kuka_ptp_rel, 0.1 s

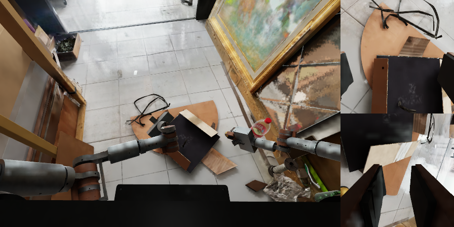R joints -72 48 25 -63 3 -12 -48, 557 -343 234, 52 58 -62, 42 47 78, 21. L joints -105 -114 141 -50 37 82 -127, 582 86 328, 51 25 -82, 72 -65 25, 72. Torso joints 191. Base. Camera 154 -2 1131, 53 1 -85, 1 -100 -1

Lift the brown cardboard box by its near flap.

R: PTP_REL {A1 -0.02, A2 0.00, A3 0.02, A4 -0.05, A5 -0.04, A6 0.00, A7 0.05}
R: GRIP(21.2)
L: GRIP(71.9)
SET_torso({t1 -7.2})
